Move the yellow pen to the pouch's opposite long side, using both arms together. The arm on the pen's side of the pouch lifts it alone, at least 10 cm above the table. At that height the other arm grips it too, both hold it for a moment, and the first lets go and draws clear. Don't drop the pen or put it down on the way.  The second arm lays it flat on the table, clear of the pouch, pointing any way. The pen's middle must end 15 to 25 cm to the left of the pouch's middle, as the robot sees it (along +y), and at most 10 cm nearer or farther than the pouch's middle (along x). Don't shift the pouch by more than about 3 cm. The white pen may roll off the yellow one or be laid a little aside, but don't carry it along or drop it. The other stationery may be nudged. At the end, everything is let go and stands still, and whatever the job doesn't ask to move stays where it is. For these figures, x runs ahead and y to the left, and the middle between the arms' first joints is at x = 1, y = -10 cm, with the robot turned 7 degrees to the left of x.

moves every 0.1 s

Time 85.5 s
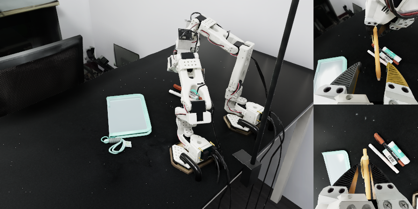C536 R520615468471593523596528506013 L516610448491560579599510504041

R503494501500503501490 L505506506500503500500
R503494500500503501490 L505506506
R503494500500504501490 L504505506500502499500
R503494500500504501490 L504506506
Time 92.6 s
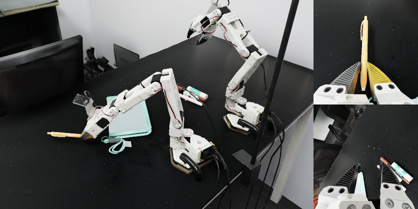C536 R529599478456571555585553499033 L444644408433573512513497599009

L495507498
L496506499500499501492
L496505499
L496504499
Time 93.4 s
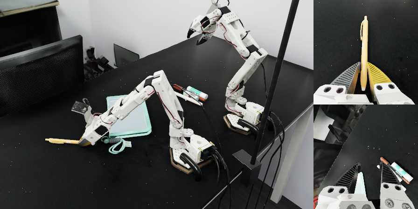C536 R529599478456571555585553499033 L442649407431572511512497599009

hold
hold
hold
L499500499500500500522
L499500499500500500522
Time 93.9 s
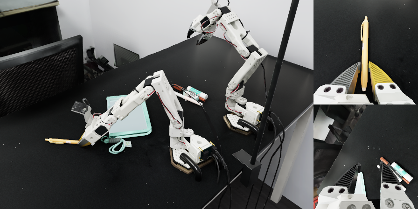C536 R529599478456571555585553499033 L442649407431571510511496599019

L500497499500500500517
L501495499
L505478497
L510463497
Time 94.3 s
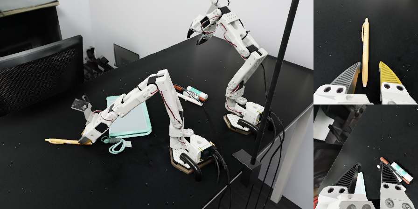C536 R529599478456571555585553499033 L443644406431572510511496599029

L510457497
L512459497
L507475498
L501492499
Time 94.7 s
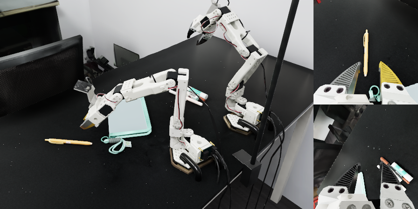C536 R529599478456571555585553499033 L447632406431572510511496599029

hold
L500498500
L500497499
L500498499
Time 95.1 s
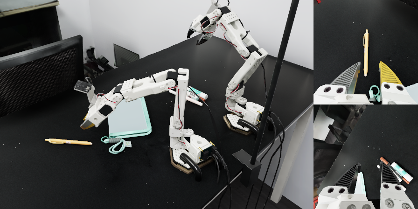C536 R529599478456571555585553499033 L447632405431572510511496599029

hold
hold
hold
hold
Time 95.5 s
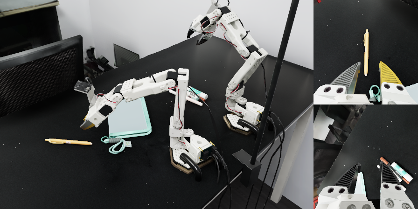C536 R529599478456571555585553499033 L447632405431572510510496599029

hold
hold
hold
hold
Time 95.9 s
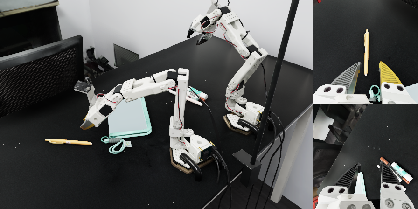C536 R529599478456571555585553499033 L447632405431572510510496599029

done
